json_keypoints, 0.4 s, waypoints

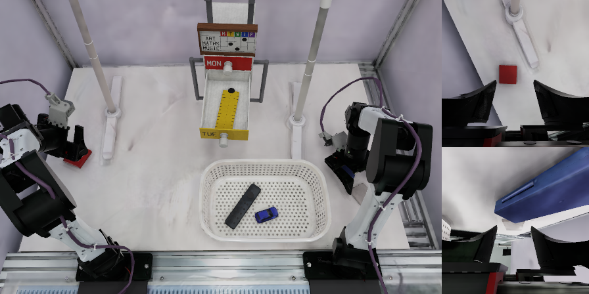R 236 -399 28, -23 -12 -97, 47 -88 0, 80. L 340 466 102, 64 -22 -73, -35 -94 -2, 87. Camera -175 0 944, 51 2 -86, 0 -100 -2
{"right": {"points": [263.6, -384.1, 143.8, 212.7, -354.8, 27.8, 259.7, -443.1, 28.0]}, "left": {"points": [263.1, 492.2, 190.2, 321.4, 415.7, 100.7, 358.8, 515.7, 103.4]}}

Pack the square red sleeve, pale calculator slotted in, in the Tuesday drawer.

{"right": {"points": [263.6, -384.0, 143.8, 212.4, -354.5, 27.8, 259.9, -443.4, 28.0]}, "left": {"points": [266.8, 518.8, 149.8, 322.5, 436.1, 64.2, 365.1, 534.7, 64.0]}}
